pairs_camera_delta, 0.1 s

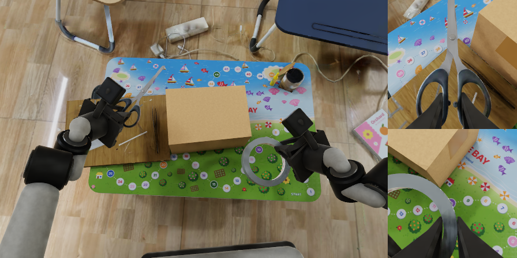R 205 43 639, -42 -15 89, 75 -60 26, 16. L -170 -38 662, 40 -31 86, 78 61 -15, 20. Base. Camera 732, 0 -31 -95

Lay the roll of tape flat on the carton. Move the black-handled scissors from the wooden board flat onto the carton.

R: position x=-13 y=-15 z=-19 rotation rx=-1.9 ry=-0.9 rz=+5.0 grip=-16 | L: position x=+19 y=+13 z=-15 rotation rx=+0.8 ry=+1.1 rz=-6.1 grip=-20 | base forward=+0 left=+0 turn_left=+0.0
